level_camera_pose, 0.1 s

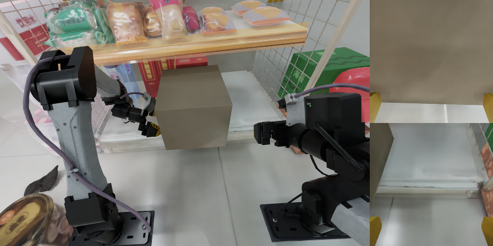R 243 357 318, -3 55 83, 100 -1 4, 94. L -134 439 459, 90 44 0, 2 -4 -100, 94. Camera 481, -7 70 71, 100 9 0
R561589330497555583600499504094 L467610365590544500502496400094

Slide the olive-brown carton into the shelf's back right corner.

R561589330498556583600499503094 L467608366591542503503499400094
